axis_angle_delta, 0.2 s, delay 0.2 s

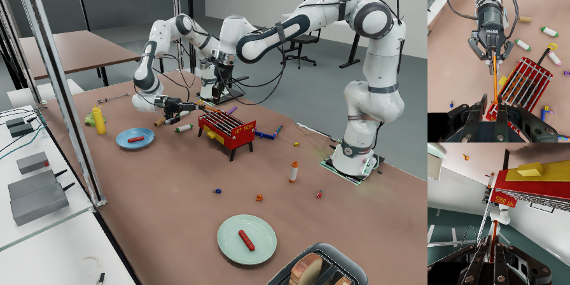R 445 -16 253, -58 81 6, -78 -54 -31, 8. L 409 44 300, 13 -17 -98, -85 -52 -2, 21. Camera 1126 908 806, -53 -65 -55, -78 63 0

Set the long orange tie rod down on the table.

right position: 0.0 0.0 0.0; rotation: -0.52 -0.67 0.53 0.1; gripper: 0.0
left position: -0.3 0.3 0.2; rotation: 0.11 0.98 -0.16 0.4; gripper: 2.1
